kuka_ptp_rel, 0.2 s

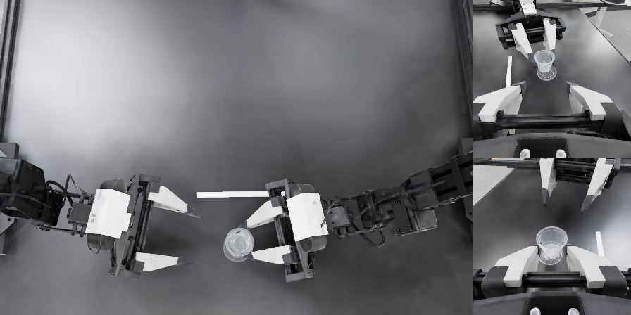R joints 9 26 47 0 -51 0, -78 -8 31, -16 92 -37, 99 17 0, 33. L joints -11 15 64 -2 -58 1, -71 79 57, -15 -92 -37, -99 17 0, 63. Camera -152 9 781, 27 -1 -96, -1 -100 0

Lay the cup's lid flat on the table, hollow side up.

R: PTP_REL {A1 0.06, A2 0.05, A3 -0.02, A4 0.05, A5 -0.01, A6 -0.02}
R: GRIP(29.8)
L: PTP_REL {A1 0.00, A2 0.00, A3 0.02, A4 0.00, A5 -0.06, A6 0.00}
L: GRIP(63.5)
